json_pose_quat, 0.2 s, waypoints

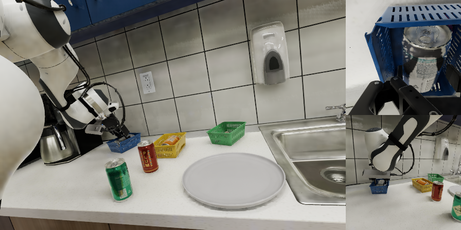R 740 309 48, 45 -16 -88, 35 94 1, 65. Camera -39 -269 287, 92 34 -17, 31 -93 -20
{"arm": {"position": [0.740, 0.309, 0.048], "rotation": [0.243, 0.176, 0.953, -0.038], "gripper": 0.065}}

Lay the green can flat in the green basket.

{"arm": {"position": [0.721, 0.296, 0.108], "rotation": [0.211, 0.189, 0.959, -0.027]}}
